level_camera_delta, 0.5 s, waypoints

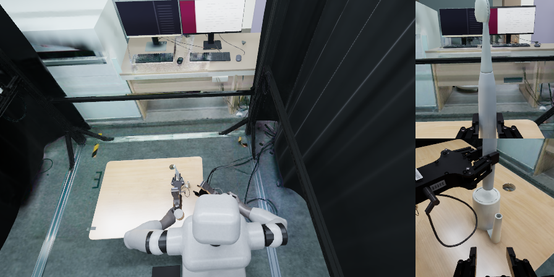R -94 1380 509, -75 47 46, 52 0 85, 41. L -226 1311 584, -6 -10 99, 100 0 6, 23. Camera 1499, -1 83 56, 100 1 0

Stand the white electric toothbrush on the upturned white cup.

R500500500500500500501 L498511499500500500477
